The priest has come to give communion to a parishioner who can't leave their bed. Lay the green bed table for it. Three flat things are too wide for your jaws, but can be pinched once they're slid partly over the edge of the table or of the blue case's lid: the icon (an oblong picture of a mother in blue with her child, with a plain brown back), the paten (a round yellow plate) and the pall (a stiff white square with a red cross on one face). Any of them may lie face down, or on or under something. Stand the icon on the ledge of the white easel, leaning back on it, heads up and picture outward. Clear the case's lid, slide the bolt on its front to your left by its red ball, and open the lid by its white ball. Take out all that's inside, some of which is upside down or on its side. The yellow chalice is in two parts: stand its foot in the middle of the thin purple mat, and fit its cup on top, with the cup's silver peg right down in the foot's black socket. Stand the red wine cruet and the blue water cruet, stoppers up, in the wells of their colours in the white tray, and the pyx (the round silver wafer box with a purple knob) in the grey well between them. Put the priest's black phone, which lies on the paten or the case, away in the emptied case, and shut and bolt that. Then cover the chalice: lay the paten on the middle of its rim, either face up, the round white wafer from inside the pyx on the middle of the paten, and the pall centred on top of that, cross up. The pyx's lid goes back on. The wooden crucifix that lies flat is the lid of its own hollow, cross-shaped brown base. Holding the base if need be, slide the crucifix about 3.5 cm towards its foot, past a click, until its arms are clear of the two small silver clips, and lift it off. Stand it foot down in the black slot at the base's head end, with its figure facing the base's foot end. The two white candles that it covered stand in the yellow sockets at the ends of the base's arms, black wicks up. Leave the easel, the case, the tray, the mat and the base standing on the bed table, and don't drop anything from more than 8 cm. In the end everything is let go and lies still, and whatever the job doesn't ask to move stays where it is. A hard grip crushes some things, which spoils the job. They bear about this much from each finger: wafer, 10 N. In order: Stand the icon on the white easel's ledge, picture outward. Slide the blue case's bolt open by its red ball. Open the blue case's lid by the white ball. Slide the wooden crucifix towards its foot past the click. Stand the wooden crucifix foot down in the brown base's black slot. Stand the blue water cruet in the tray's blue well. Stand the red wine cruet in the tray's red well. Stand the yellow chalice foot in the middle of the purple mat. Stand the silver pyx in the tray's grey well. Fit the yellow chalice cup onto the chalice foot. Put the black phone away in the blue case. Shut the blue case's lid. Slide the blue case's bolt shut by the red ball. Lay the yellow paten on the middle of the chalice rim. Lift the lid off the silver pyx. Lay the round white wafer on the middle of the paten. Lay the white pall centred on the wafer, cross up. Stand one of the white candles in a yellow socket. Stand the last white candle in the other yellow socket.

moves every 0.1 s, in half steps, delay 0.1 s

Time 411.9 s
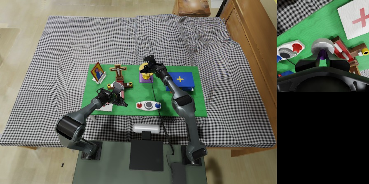C562 R522741431474570566407500463038 L476742362519593532415500552012

R500506498
hold
hold
R500500500500500500519
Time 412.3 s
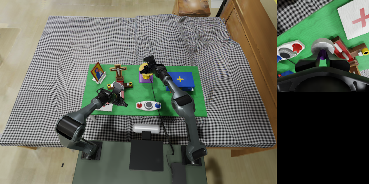C562 R522742431473571565407499463038 L476742362519593532415500552012

R500500500500500500519
R500500500500500500510
hold
hold
